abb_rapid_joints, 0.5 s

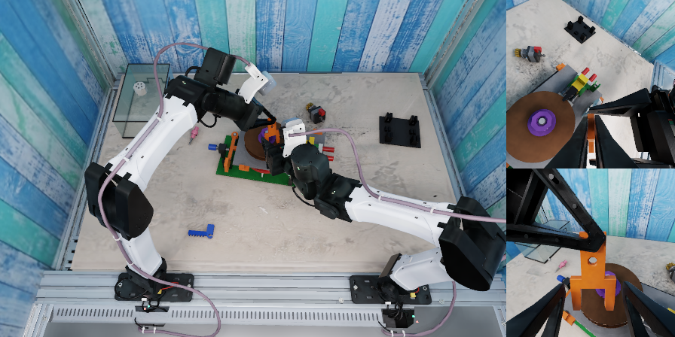R joints 53 80 47 18 26 14, 315 -4 235, 87 44 -24, 42 -90 -13, 54. L joints -28 100 100 -51 39 12, 342 8 281, 15 -79 -59, -83 -43 36, 6. Camera -177 29 949, 49 2 -87, 2 -100 -2
T_ROB_R: MoveAbsJ [53.1,79.8,47.0,17.6,25.6,14.0], vmax, fine, tool0;
T_ROB_R: g_MoveTo 53.7;
T_ROB_L: MoveAbsJ [-27.9,99.9,100.2,-50.9,39.0,11.7], vmax, fine, tool0;
T_ROB_L: g_MoveTo 5.7;

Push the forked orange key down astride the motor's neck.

T_ROB_R: MoveAbsJ [54.7,75.6,44.8,14.0,27.9,14.5], vmax, fine, tool0;
T_ROB_R: g_MoveTo 54.1;
T_ROB_L: MoveAbsJ [-27.9,99.9,100.2,-50.9,39.0,11.8], vmax, fine, tool0;
T_ROB_L: g_MoveTo 0.0;
